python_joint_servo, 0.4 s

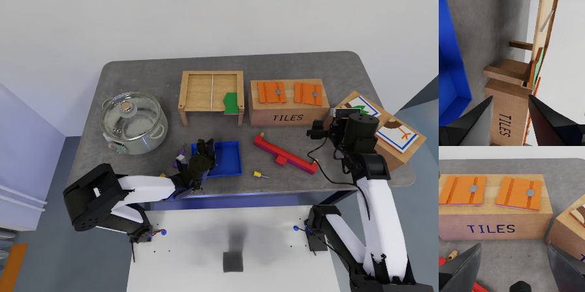R joints -3 42 49 -36 -1 0, 277 -316 260, 85 -4 -53, -5 -100 0, 61. L joints -58 83 25 38 -35 -110, 283 50 128, 89 -33 -33, 36 3 93, 33. Camera -117 22 862, 47 0 -88, -3 -100 -2
right.servo_j([-0.051, 0.737, 0.862, -0.631, -0.011, 0.003])
right.gripper.move(0.061)
left.servo_j([-1.013, 1.440, 0.430, 0.668, -0.617, -1.914])
left.gripper.move(0.033)

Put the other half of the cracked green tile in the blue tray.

right.gripper.move(0.062)
left.servo_j([-0.864, 1.971, 0.677, 1.294, -0.454, -1.586])
left.gripper.move(0.030)
